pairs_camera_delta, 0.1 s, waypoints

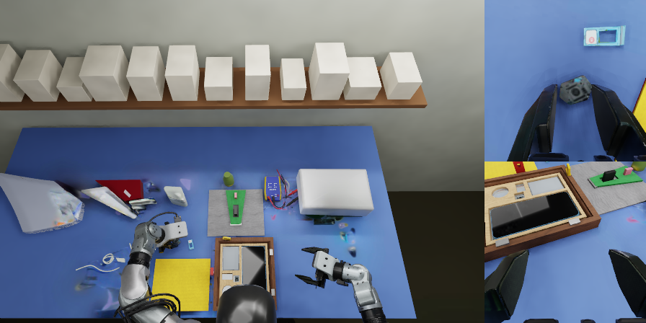R 185 313 965, -81 -2 59, 34 -83 45, 75. L -230 274 1081, 34 37 87, 23 86 -46, 30. Camera 1095, -1 -46 -89

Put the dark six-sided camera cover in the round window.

R: position x=+0 y=+0 z=+0 rotation rx=-0.5 ry=+0.0 rz=+0.1 grip=+1 | L: position x=-1 y=+2 z=+0 rotation rx=-0.9 ry=+0.3 rz=+0.3 grip=-30
